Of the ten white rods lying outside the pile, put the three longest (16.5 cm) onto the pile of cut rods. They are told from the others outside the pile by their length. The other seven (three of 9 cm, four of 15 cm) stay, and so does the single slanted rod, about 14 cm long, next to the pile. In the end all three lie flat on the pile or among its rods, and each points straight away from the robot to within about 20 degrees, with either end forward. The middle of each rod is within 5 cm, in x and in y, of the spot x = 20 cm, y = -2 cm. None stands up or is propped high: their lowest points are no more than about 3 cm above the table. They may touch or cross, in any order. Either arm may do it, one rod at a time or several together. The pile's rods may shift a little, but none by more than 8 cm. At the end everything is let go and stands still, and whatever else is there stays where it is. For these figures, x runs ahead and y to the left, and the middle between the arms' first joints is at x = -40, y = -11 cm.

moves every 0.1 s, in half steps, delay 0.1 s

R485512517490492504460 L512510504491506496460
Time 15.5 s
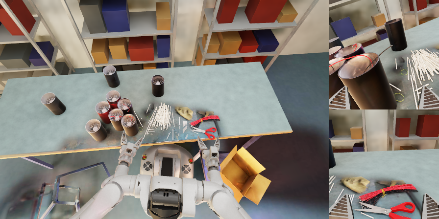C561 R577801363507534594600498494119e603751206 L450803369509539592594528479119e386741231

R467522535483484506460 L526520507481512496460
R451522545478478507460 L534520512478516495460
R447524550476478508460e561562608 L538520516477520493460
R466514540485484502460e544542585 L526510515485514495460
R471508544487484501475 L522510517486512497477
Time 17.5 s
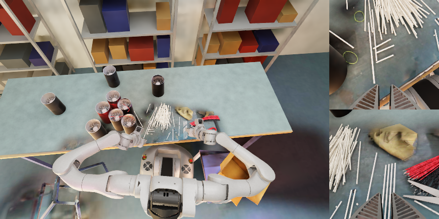C561 R544830389473583549596527506016e624760290 L466831368521592534590495457018e379728300

R480486577453504447500e402274784 L501482547480490517500e542416649
R516492578454506442500e389270759 L494480551475488520500e558386660
R545492583460510440500e383282723 L486482549474488523500e570374657
R569478587476510444500e400302667 L473478548478490526500e566372635
R568464592487512454500e409342619 L458476550482490528500e568370620
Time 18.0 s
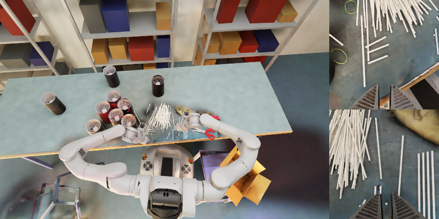C561 R529837390481596521598519501016e612746323 L472834369520595523591490461018e383726316

R536458584497510473500e426398575 L448476552485490528500e568376601
R497476547499504491500 L445476556489490528500e563388581
R487500513493500497500 L454472558495492522500e553408559
R492508505493500497500 L479466560503496512500e536436531
R494510502493502497500e468472517 L499482532502498503500
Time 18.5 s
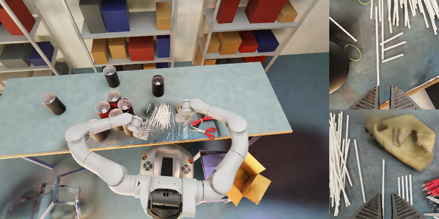C561 R535833403499599515600502494016e598727339 L465834373505599511594499466018e394711333

R493510500493502497500e468468517 L502496511498498501500
R489494516499500498500 L501504502494496502500e523474518
R491500508497500499500 L499504503495498503500e529466520
R496504500 L505490518
R498504497e490492504 L504492510
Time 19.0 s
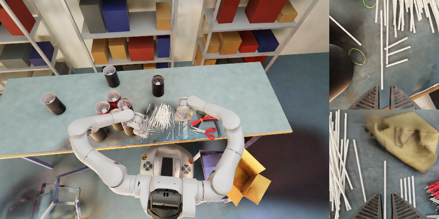C561 R534835404501599512600500493016e592724342 L465834376503600509595500468018e399705337

R500502496e493490504
R497496502
hold
hold
hold
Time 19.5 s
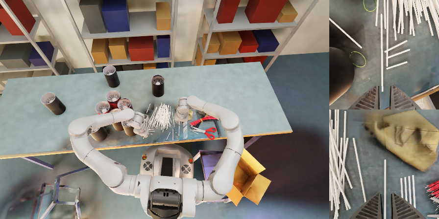C561 R534835403501599511600499493016e591723343 L465833376502600509595501468018e400703337

hold
Le514474503
Le529448508
L505488516e539434509
L506486520e545434507
L503488517e548436505
L502488515e550440504
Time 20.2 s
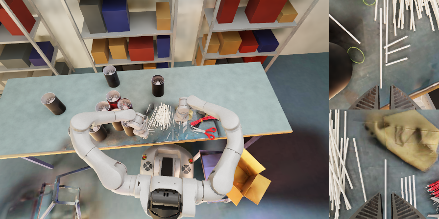C561 R533835403501599511600500493016e591723343 L465835374503600507595500469018e407693339

L504488514
L503490512
L502498503
hold
hold
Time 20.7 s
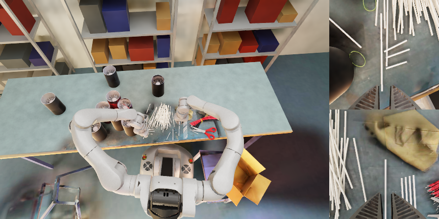C561 R533835403501599511600500493016e591723343 L465833376503600509595500468018e413686339

R499506498 L500506500
R499510498 L500512500
R499512498 L497516499
R502514499499502498500 L496516500
R503516501e490496504 L497516499
R502516499e492494503 L497518499
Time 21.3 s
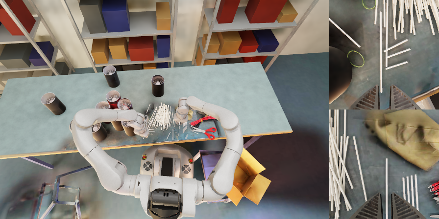C561 R533838402501599510600500492016e590724343 L465835376503600509595500468018e413688340

R495508503 L497518499
R497508502 L496518500
R500512500 L497518502
R502514499 L497516499
R503510501 L497512499
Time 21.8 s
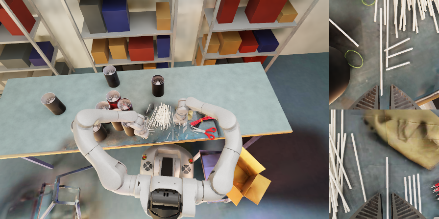C561 R533840402501600510600500492016e589724343 L465839376503600509595500468018e414690342

R501508502 L498508501
R502510503 L498508501
R504510502 L498508501
R504508502 L498506501
R503506501 L498506501
